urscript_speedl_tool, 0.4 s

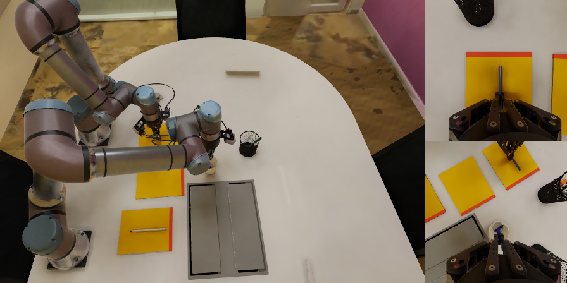R -11 1014 603, -1 100 0, 43 0 90, 9. L -274 1123 783, 0 100 1, 13 1 -99, 7. Camera 1142, 0 83 56, 100 0 0

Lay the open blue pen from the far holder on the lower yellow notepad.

speedl(in_tool([-0.001, 0.001, 0.092, 0.00, 0.00, 0.00]), a=5) # right
rq_move(255) # right
speedl(in_tool([0.000, 0.000, 0.000, 0.00, 0.00, 0.00]), a=5) # left
rq_move(254) # left
